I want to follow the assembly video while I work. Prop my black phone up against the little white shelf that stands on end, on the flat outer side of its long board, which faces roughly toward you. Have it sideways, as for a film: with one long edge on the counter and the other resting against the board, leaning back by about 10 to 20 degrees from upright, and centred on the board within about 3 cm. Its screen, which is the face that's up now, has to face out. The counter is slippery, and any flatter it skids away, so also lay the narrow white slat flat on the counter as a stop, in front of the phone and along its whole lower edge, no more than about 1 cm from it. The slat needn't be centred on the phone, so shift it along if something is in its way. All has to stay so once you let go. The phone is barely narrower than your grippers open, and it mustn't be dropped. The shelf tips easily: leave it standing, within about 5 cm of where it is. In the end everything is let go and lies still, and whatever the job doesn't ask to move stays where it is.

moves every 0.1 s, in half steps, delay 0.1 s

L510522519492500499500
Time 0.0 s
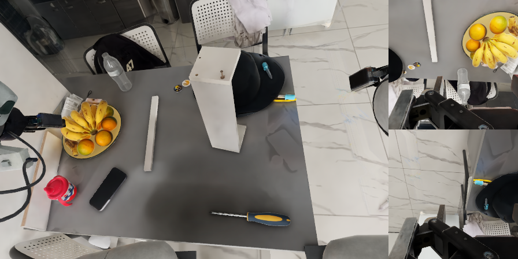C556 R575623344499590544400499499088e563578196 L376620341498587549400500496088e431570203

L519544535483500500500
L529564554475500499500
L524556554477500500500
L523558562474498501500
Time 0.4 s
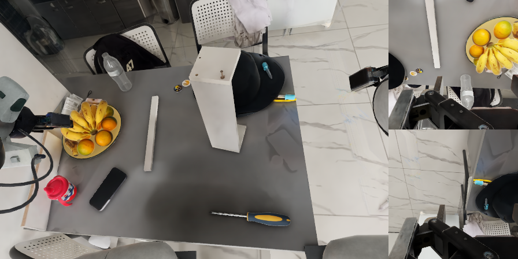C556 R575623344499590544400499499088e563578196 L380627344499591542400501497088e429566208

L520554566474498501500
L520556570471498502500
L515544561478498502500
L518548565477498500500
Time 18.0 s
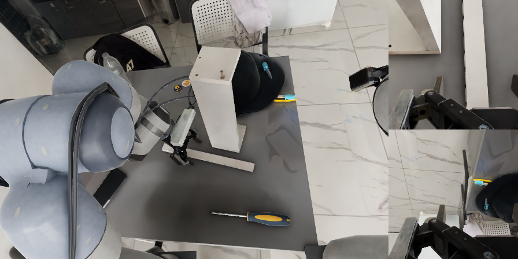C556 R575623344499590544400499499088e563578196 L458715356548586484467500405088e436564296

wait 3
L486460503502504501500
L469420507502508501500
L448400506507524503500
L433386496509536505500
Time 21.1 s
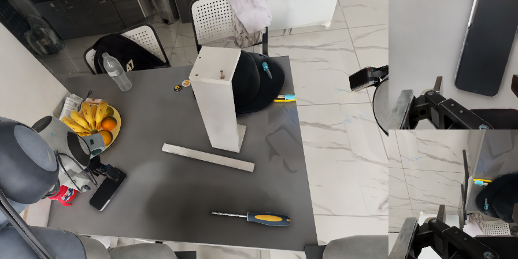C556 R575623344499590544400499499088e563578196 L373704334504600494407505535088e419555271

L473512470507524505500
L482514476505518504500
L486516480503514503500
L488516482504510501500
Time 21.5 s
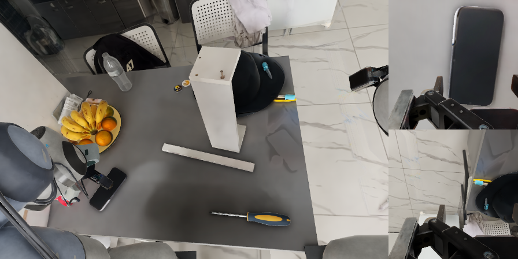C556 R575623344499590544400499499088e563578196 L368705330501600498412502547088e418555270

L489518485502508501500
L489518485502506501500
L487518484502506501500
L489516485502506501500
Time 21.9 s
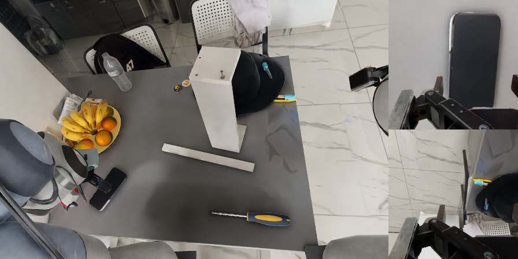C556 R575623344499590544400499499088e563578196 L367707329500600499414501551088e418555272

L492510488
L495506490
L500502494
L500502496
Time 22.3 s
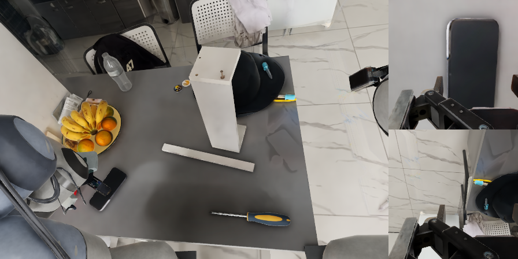C556 R575623344499590544400499499088e563578196 L365709328500600500415500552088e417556274

L501500496
L501500496
L502500494
L501500496
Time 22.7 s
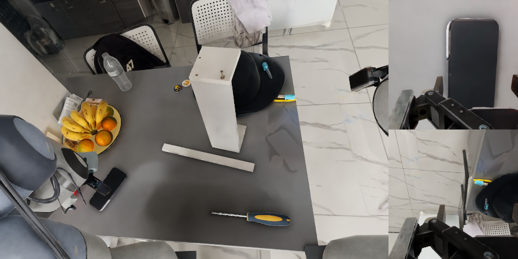C556 R575623344499590544400499499088e563578196 L365709327500600500415500552088e417556274

hold
hold
hold
L503498503
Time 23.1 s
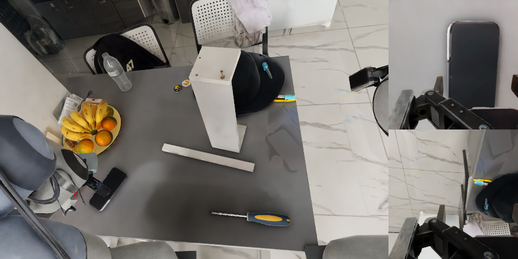C556 R575623344499590544400499499088e563578196 L365709327500600500415500552088e417556274

hold
hold
hold
hold
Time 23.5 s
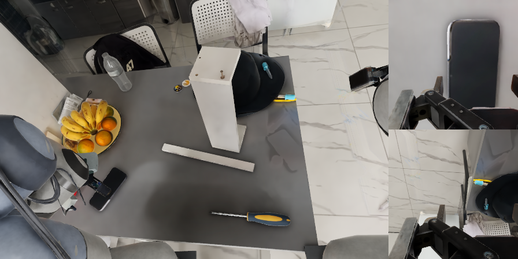C556 R575623344499590544400499499088e563578196 L365709327500600500415500553088e417556274

L502514501
L503526503
L505536504
L503536503
L501538503
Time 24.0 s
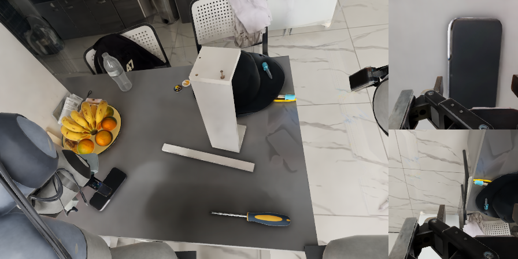C556 R575623344499590544400499499088e563578196 L366711327501600502415500552088e417557276

L499536502
L497532503
L494526504
L492526503
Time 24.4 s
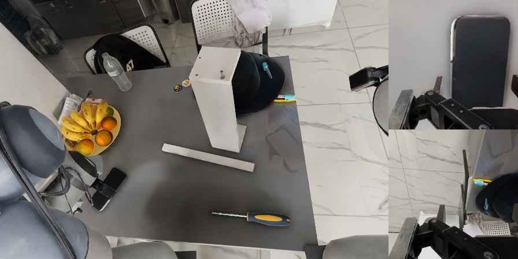C556 R575623344499590544400499499088e563578196 L367715327500600501415500552088e417558280

L490526505
L490526505
L490522505
L492518505
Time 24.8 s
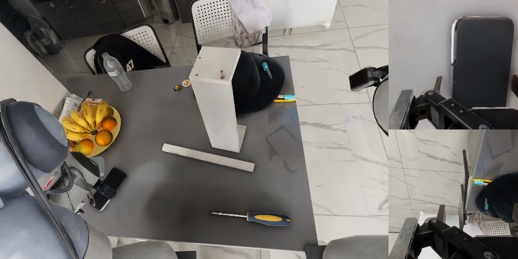C556 R575623344499590544400499499088e563578196 L367717327500600501415500552088e417559282

L493514508
L493512508
L493510506
L494508504
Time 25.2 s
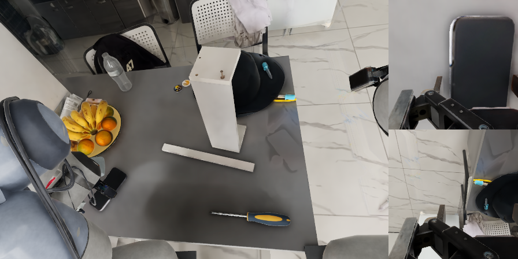C556 R575623344499590544400499499088e563578196 L366718327500600500415500552088e416560284

L497504501
hold
hold
L503496499
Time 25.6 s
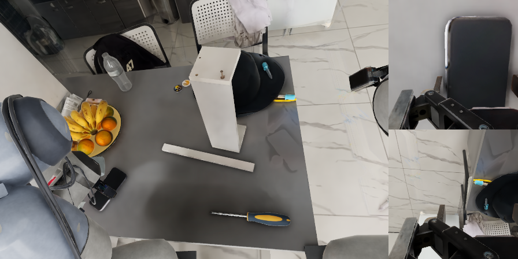C556 R575623344499590544400499499088e563578196 L366719328500600500415500553088e415561286

L503496499
L503496499
L503496499
L503496499
L503496499
L503496499
L503496499
L503496499
L503496499
L503496499
L503496499
L503496499
L503496499
L503498497
L503498497
L503500497
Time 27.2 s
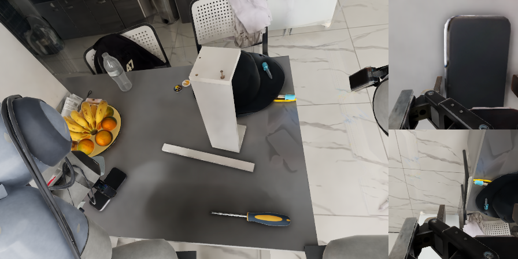C556 R575623344499590544400499499088e563578196 L366719328500600500415500552088e415560286

hold
hold
hold
hold
hold
L500502500
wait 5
L500504500
hold
hold
hold
